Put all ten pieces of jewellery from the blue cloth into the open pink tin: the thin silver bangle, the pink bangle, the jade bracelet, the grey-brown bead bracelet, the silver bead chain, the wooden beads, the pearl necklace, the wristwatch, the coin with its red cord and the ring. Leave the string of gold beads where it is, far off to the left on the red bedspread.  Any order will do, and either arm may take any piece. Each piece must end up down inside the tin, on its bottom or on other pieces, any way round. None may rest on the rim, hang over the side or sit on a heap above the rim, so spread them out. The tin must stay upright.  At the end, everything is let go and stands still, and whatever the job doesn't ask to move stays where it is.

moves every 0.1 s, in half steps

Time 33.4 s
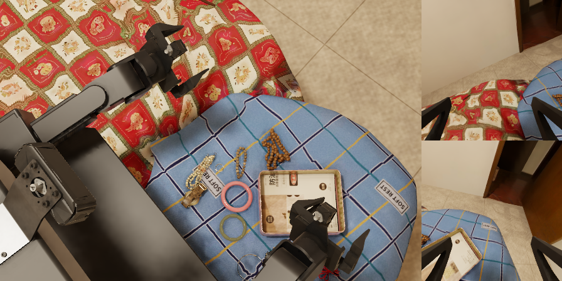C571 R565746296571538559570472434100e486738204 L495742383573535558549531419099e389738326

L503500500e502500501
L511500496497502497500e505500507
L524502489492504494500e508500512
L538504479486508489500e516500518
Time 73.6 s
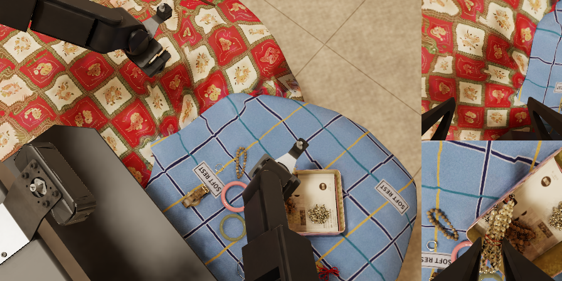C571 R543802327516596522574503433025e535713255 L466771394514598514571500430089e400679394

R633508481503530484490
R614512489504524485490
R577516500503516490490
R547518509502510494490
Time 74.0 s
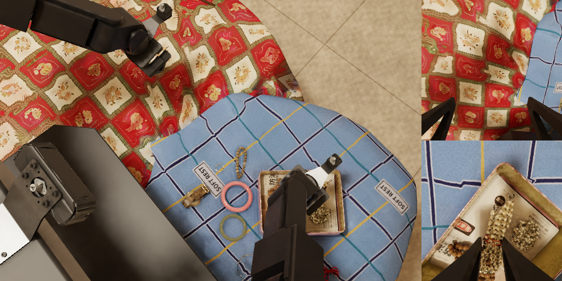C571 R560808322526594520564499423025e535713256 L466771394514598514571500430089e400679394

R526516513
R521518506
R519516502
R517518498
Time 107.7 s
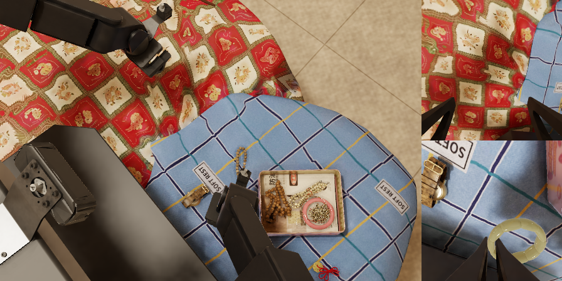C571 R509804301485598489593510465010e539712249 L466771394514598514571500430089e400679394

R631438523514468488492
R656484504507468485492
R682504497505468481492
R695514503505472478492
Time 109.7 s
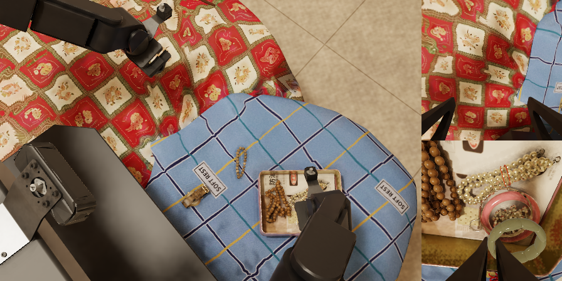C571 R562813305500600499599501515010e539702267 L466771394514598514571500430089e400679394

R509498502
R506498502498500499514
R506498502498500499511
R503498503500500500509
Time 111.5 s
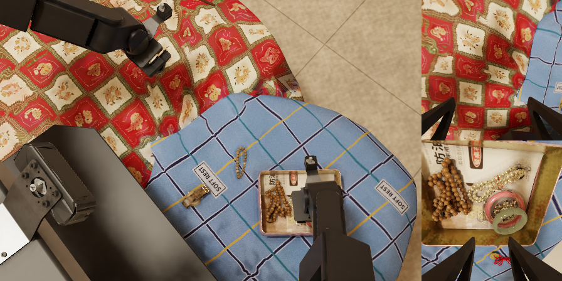C571 R557798310507600503600492505042e549695255 L466771394514598514571500430089e400679394

R347440611529508505500
R342488607528506507500
R353528587522508505500
R373570565516510503500
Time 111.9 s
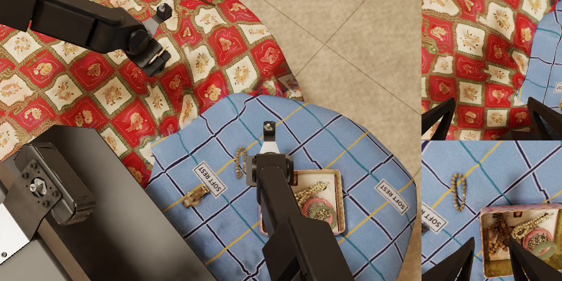C571 R532795331509597522600492496042e542701261 L466771394514598514571500430089e400679394

R397592555514510501500
R440586534508512499500
R467572515503512500500
R496538502500508497500
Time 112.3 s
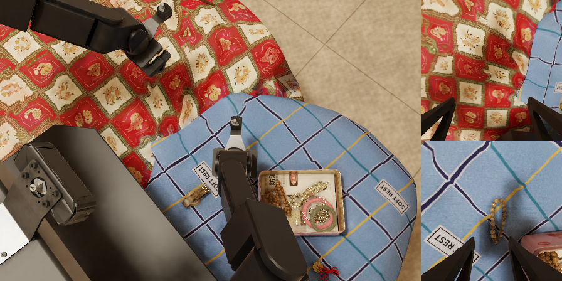C571 R518809340509595529599493491042e528712270 L466771394514598514571500430089e400679394

R513520490497506497500
R508508491
R505506491
R502506491
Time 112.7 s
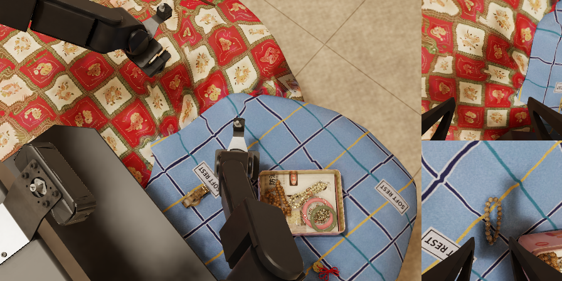C571 R519810340511595528599492490042e527712271 L466771394514598514571500430089e400679394

R502504491
R499504494
R497504495
R498504496
R500502497
hold
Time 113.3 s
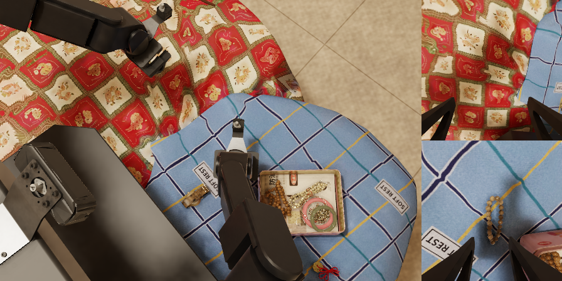C571 R518810340510595528599492490043e527713270 L466771394514598514571500430089e400679394

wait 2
R503502500
R503504500
R504510501
R502514501
R502514501
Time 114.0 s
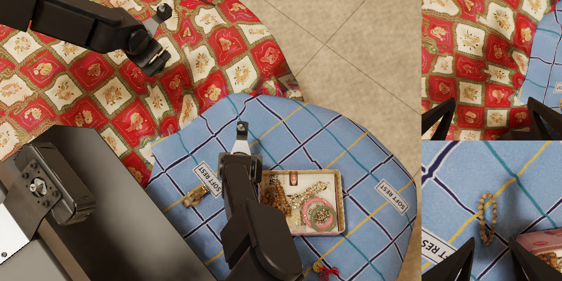C571 R521812338511595528599491489043e527713270 L466771394514598514571500430089e400679394

R492512509
R486510514
R489510514
R491512511
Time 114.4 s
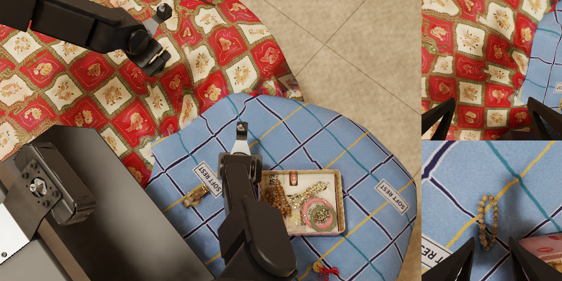C571 R521815339511595528599491490043e524714272 L466771394514598514571500430089e400679394

R492514509
R492512509
R490512510
R491514511
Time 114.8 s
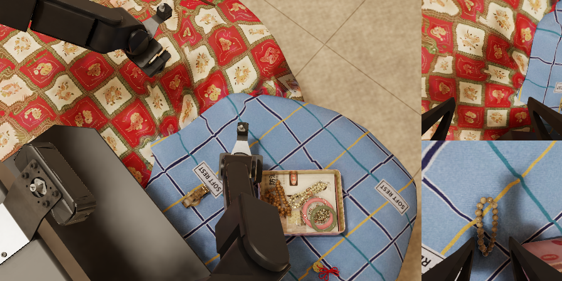C571 R522817340511595528599491490043e522714274 L466771394514598514571500430089e400679394

R491510508
R491508508
R491506508
R490506510
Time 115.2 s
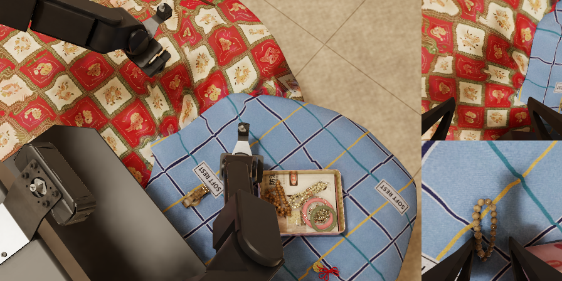C571 R522819340512595527599491489043e520715276 L466771394514598514571500430089e400679394

R487504510
R500500500500500500500
R500500500500500500500
R495500506
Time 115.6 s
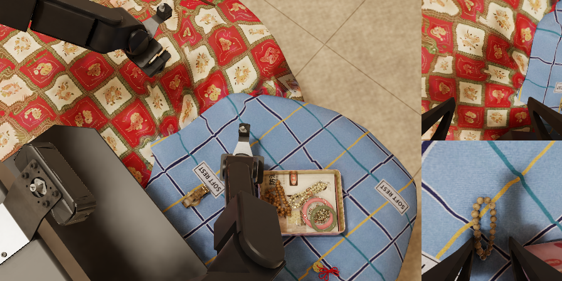C571 R523819340511595528599492489043e520715275 L466771394514598514571500430089e400679394

R492500507
R492500504
R492500504
R492502504500498500460
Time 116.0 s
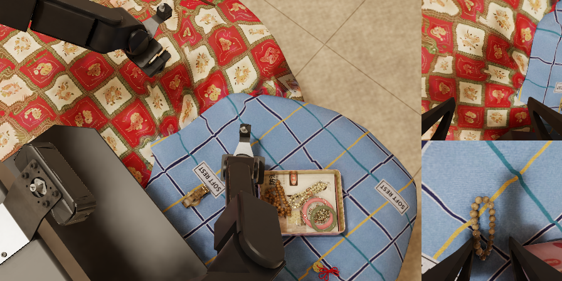C571 R523819340511595528599492489035e520715275 L466771394514598514571500430089e400679394

R493502505502498501460
R495502503502500501473
R495500496499500502486
R497500495499500502493
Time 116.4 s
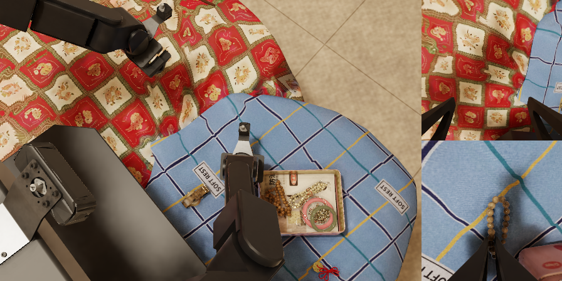C571 R522819341511595528599492489008e520715276 L466771394514598514571500430089e400679394

R497500497499498502493
R497500497500498500493
hold
hold
hold
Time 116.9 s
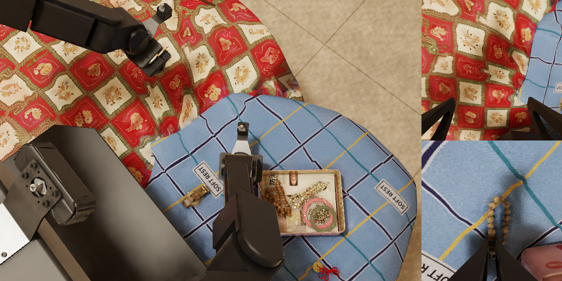C571 R521818341510595529599492490008e520715276 L466771394514598514571500430089e400679394

hold
hold
R503502497
R504502498
R505502497
R504502498
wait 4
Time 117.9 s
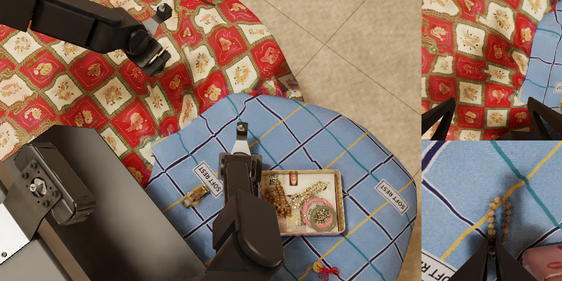C571 R521819341510595529599493490008e520715276 L466771394514598514571500430089e400679394

hold
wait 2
R501490498
R503480497
R499468494
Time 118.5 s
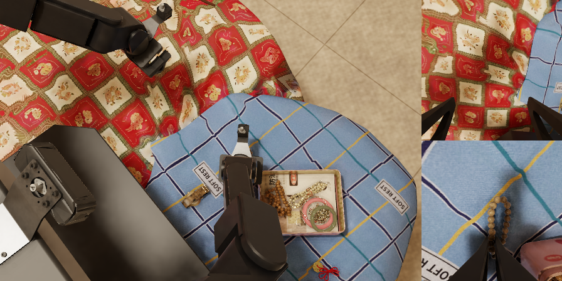C571 R522818338511596526599492489008e522715274 L466771394514598514571500430089e400679394

R499460502
R494466513506496502494
R498472524507496501494
R506476525
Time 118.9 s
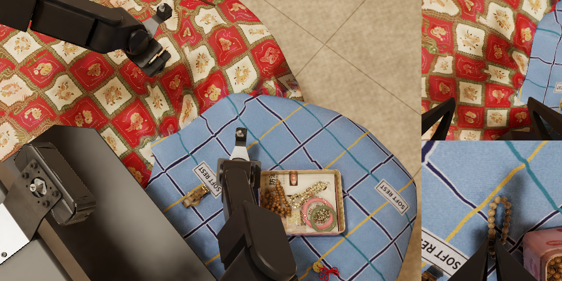C571 R520816336509596526599494489008e525715270 L466771394514598514571500430089e400679394

R510478523
R511478522
R511478522
R509482518
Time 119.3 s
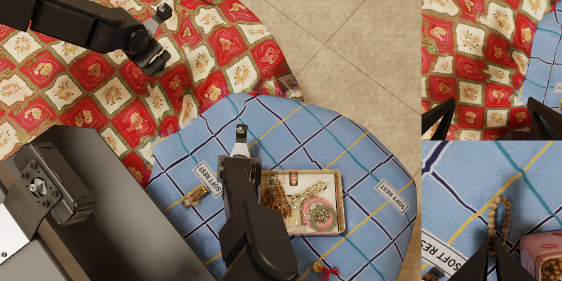C571 R521814338510596528599493490008e526714271 L466771394514598514571500430089e400679394

R507492508
R502498501
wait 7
R519468492498504499494
R537436483497508500494
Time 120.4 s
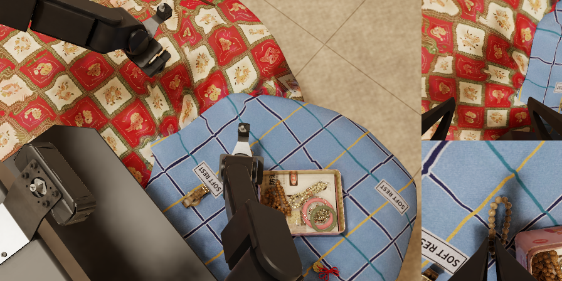C571 R523811337511596526599492488008e529712268 L466771394514598514571500430089e400679394

R571404472500512500494
R593392464498518499494
R606440451499520502494
R611490448500522500494
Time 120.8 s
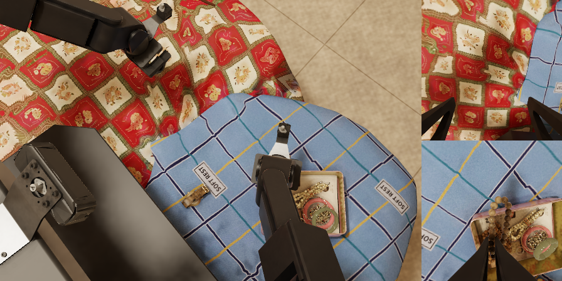C571 R541795330515596524597490477008e543704257 L466771394514598514571500430089e400679394

R607534437493526499494
R605550433491526498494
R581556447491520498494
R554558459493516499494
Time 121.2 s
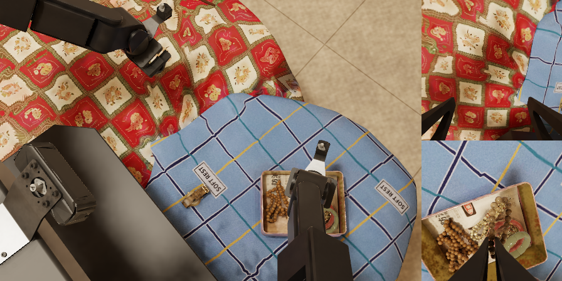C571 R563801320521596519592487464008e544703255 L466771394514598514571500430089e400679394

R517558475496510502494
R481560492496504505494
R467556497498502506494
R474548494
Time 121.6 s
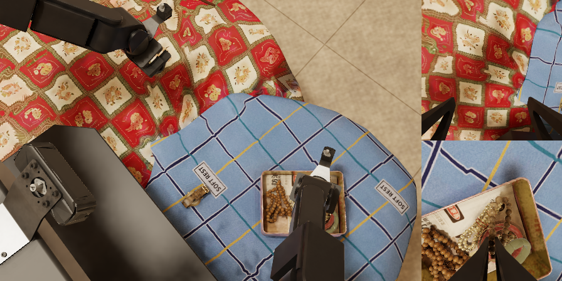C571 R565808320521596518592487462008e540706259 L466771394514598514571500430089e400679394

R483538486495502503494
R486534486495502503494
R478528492
R474524494
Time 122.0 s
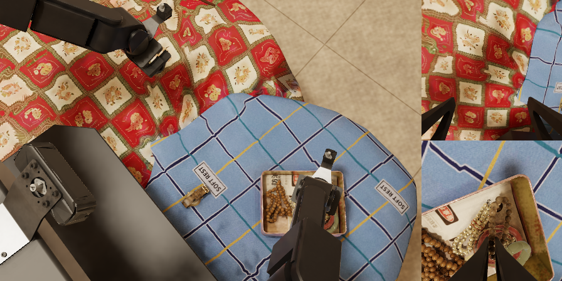C571 R566810319522596517591486461008e539707261 L466771394514598514571500430089e400679394

R472522493
R473522492
R479516494499500504514
R490508500499500502511
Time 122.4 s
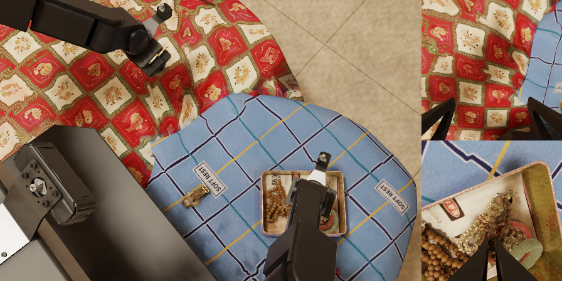C571 R563813318520597516591488461013e537708261 L466771394514598514571500430089e400679394

R500502500500500500509
hold
hold
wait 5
R491480498499504502500
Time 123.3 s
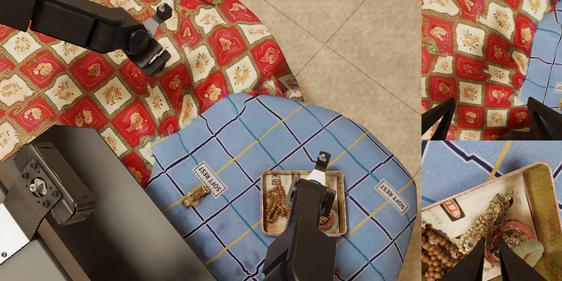C571 R563813318520597515591487460017e538708261 L466771394514598514571500430089e400679394

R481458495496508505500
R441442509499510514500
R418434519496514517500
R378452540497516523521
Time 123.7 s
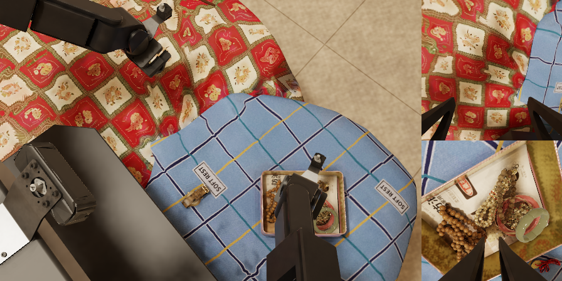C571 R552805315514599505586491450022e541707255 L466771394514598514571500430089e400679394

R353472549496518527521
R340488546493522531513
R329498534492524532500
R344498529490524528500
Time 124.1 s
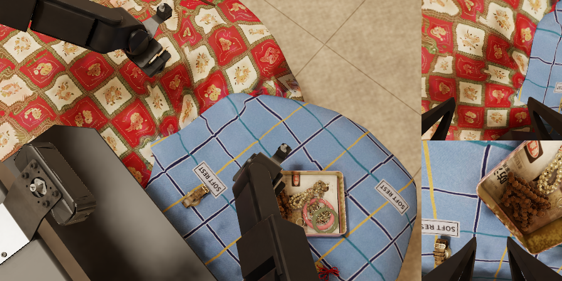C571 R524803320496600497575501434038e533713260 L466771394514598514571500430089e400679394

R356494526490524528500
R378502525493522525500
R393512522492518522500
R424520511493514515500
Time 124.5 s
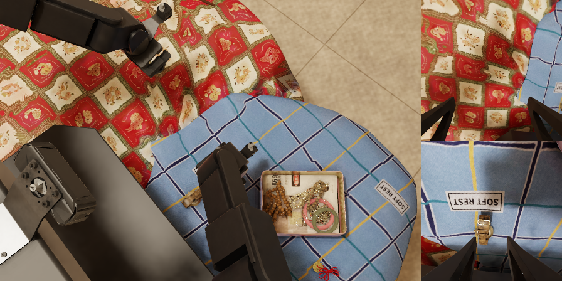C571 R500804324479598493565509424038e524718265 L466771394514598514571500430089e400679394

R454522507494512511500
R483512502496508505500
R500506500
hold
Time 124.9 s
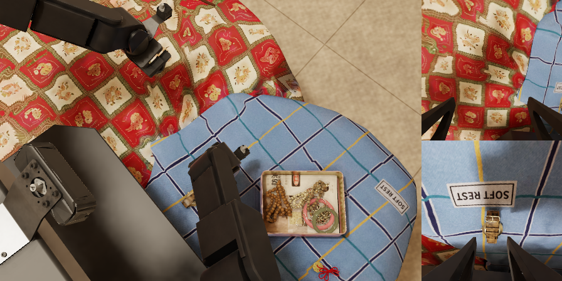C571 R497806324476597492562509422038e520720267 L466771394514598514571500430089e400679394

hold
hold
hold
hold
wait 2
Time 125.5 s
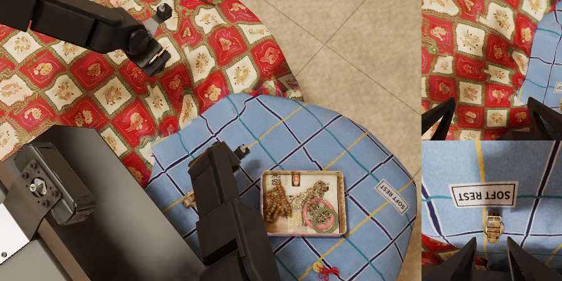C571 R496806325475597492561509421038e520720267 L466771394514598514571500430089e400679394

hold
hold
R500508497500504500500
R498514496
R496524492497506500500
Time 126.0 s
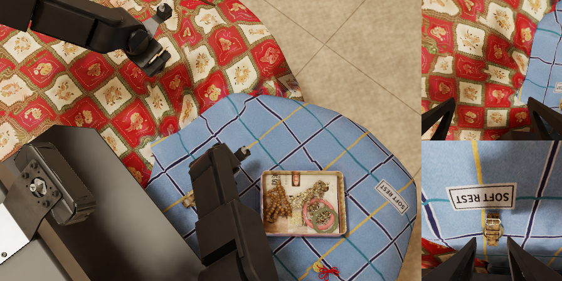C571 R497808324476597493559509420038e519721267 L466771394514598514571500430089e400679394

R495530493497508500500
R493532497
R489530494
R493524492
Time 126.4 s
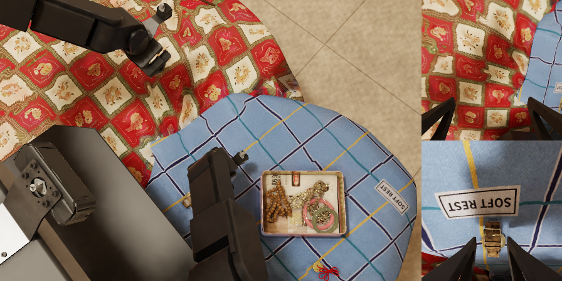C571 R495814324476597493557508419038e515722268 L466771394514598514571500430089e400679394

R497520495
R498512496
R497506497
R497502500500500500496
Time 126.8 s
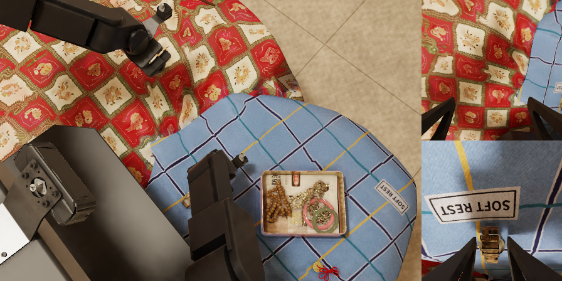C571 R495816323476597492557508418038e514723269 L466771394514598514571500430089e400679394

hold
R497500500500500500464
R497500500500500500467
R497500500502500501481
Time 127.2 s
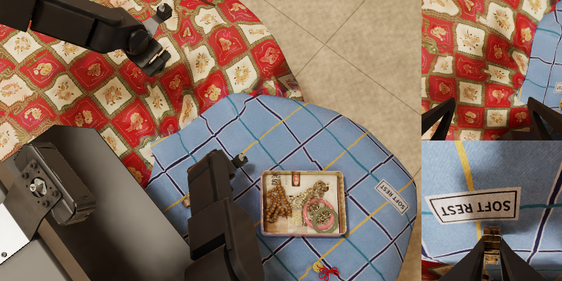C571 R495816324476597492557508418018e514723269 L466771394514598514571500430089e400679394

R498500499500500500484
R498500499499500502484
R498500499499500502484
hold
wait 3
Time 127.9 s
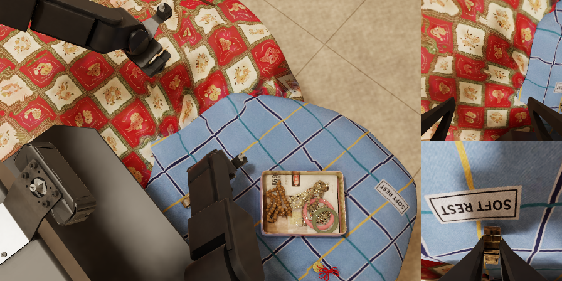C571 R495816324476597492557508418018e515723268 L466771394514598514571500430089e400679394

hold
R523466493500502497490
R547432486499506494490
R587396485504512488490
R627378482502518481490
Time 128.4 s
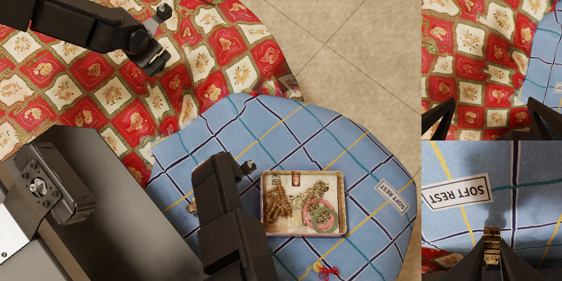C571 R502805317478597488549501413018e522721262 L466771394514598514571500430089e400679394

R652406486503522477490
R656448484504524475490
R657490464497530475490
R665506451493532474490
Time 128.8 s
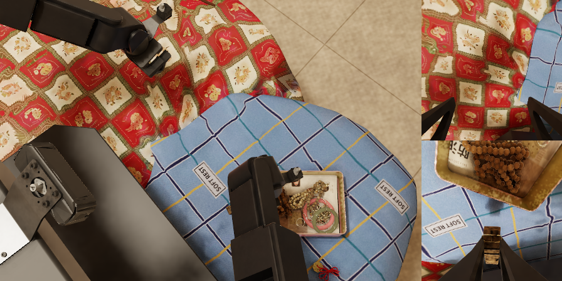C571 R527798312489599491534495406018e533716255 L466771394514598514571500430089e400679394

R661516460493532474490
R645522470493528477490
R604530479495522483490
R575532486497516488490
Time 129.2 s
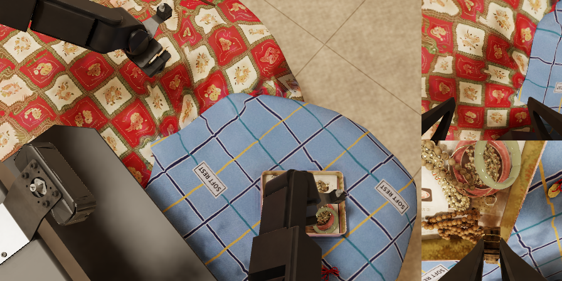C571 R549805305500599488518488402018e534715254 L466771394514598514571500430089e400679394

R538530500499508494490
R520530503
R516524503
R517518501
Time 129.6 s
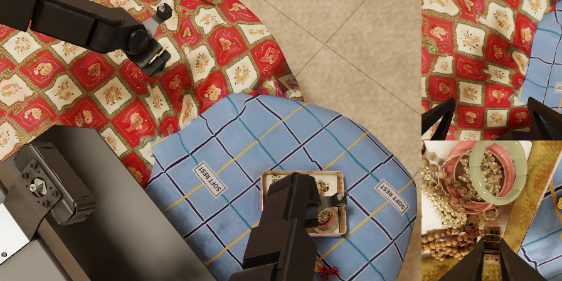C571 R551812305501599487516487402018e531716259 L466771394514598514571500430089e400679394

R517510501
R516504503
R517496508
R515492510
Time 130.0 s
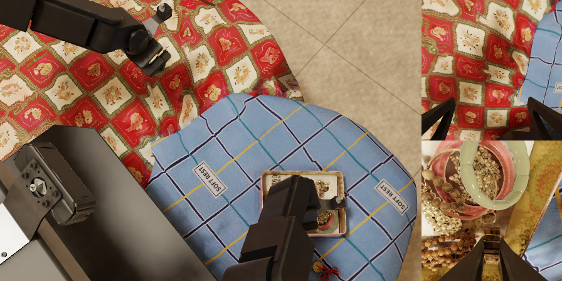C571 R551815304500599486516486402018e529716261 L466771394514598514571500430089e400679394

R517490511
R518488512
R517486511503502497514
R518486512503500497511
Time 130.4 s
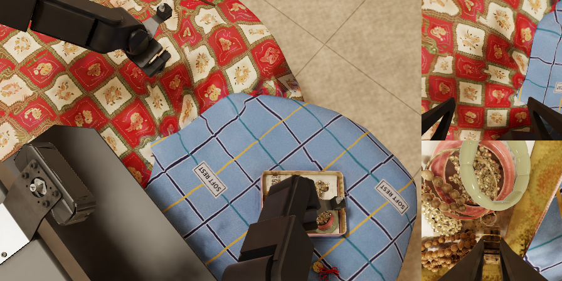C571 R551815304500599486515486402023e529716262 L466771394514598514571500430089e400679394

R517488511503500497510
R513492506
R503498500
hold
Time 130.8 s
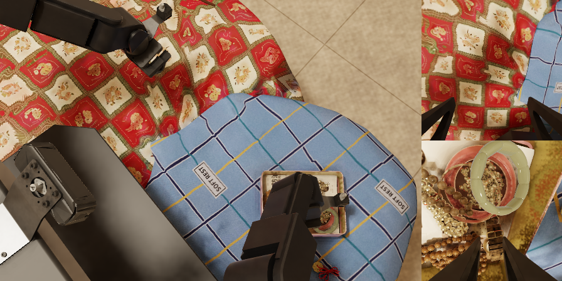C571 R553813305502599487515487402027e530715262 L466771394514598514571500430089e400679394

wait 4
R503478493500502500500
R507454485500506500500
R520438465504520495500
R525434446503536493500
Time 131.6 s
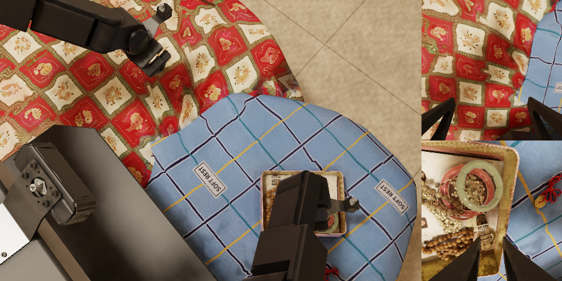C571 R557803301503599486501486401027e534715253 L466771394514598514571500430089e400679394

R522464431506550492527
R518494420506560492527
R510526413504566495516
R515540414502564494500
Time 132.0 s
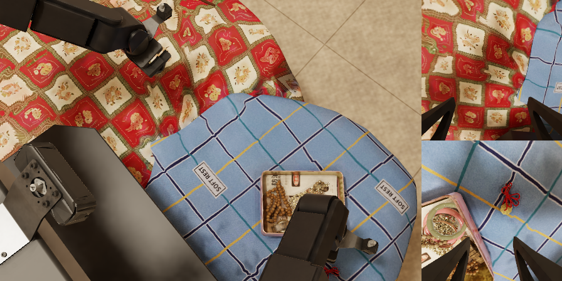C571 R565800286508599487460491409054e531721239 L466771394514598514571500430089e400679394

R507542434501550498500
R491544457502536504500
R485546477500516503500
R484548485499506504500
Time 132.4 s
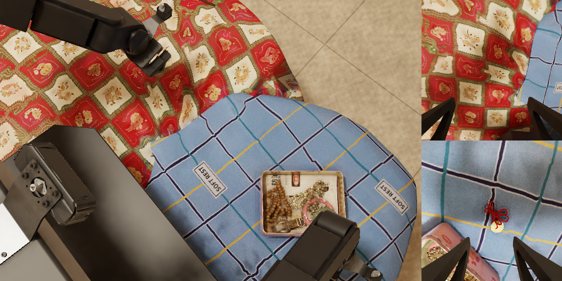C571 R568806279507599488442495419054e526725237 L466771394514598514571500430089e400679394

R481536485496500505500
R482520488496500505500
R490508497
R490506497
R491506498
R491506498
R490506497
R491506498
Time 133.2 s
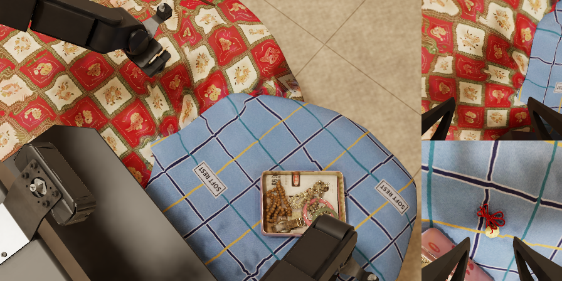C571 R567809277506599487441493419054e526726237 L466771394514598514571500430089e400679394

R493506499
R494504501
hold
hold
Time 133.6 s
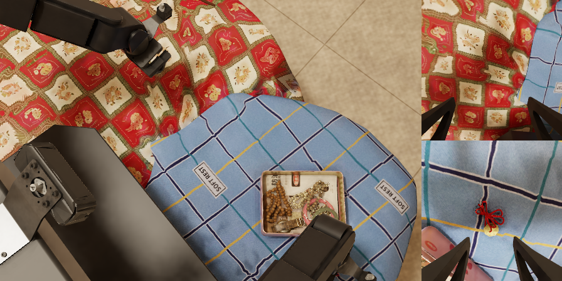C571 R566809278505599487442492419054e525726237 L466771394514598514571500430089e400679394

hold
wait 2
R503502490
R502506481
R501514480
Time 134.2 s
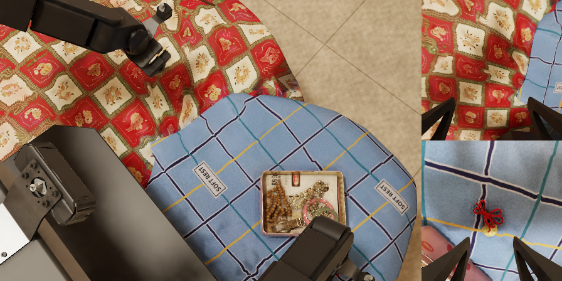C571 R565811277505599488442493419054e525726237 L466771394514598514571500430089e400679394

R500520487500500497500
R508520493
R507524495
R507522498
